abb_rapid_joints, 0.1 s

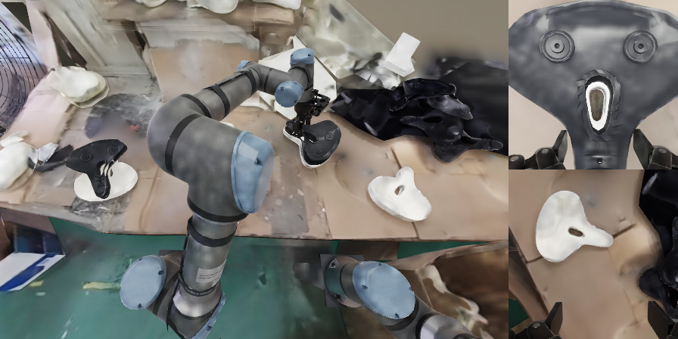R joints -135 -83 -94 -83 100 -112, 286 -707 378, 25 0 -97, 90 -37 23, 88. L joints -114 -130 -68 -73 74 103, 591 -191 121, -13 -24 -96, -80 60 -5, 71. Camera 51 21 759, 46 1 -89, 3 -100 0
T_ROB_R: MoveAbsJ [-134.6,-83.2,-94.0,-82.6,100.1,-112.2], vmax, fine, tool0;
T_ROB_R: g_MoveTo 87.6;
T_ROB_L: MoveAbsJ [-114.3,-130.2,-68.0,-72.7,74.1,102.5], vmax, fine, tool0;
T_ROB_L: g_MoveTo 70.7;

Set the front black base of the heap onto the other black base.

T_ROB_L: MoveAbsJ [-114.3,-131.4,-69.3,-70.5,74.0,102.6], vmax, fine, tool0;
T_ROB_L: g_MoveTo 30.6;
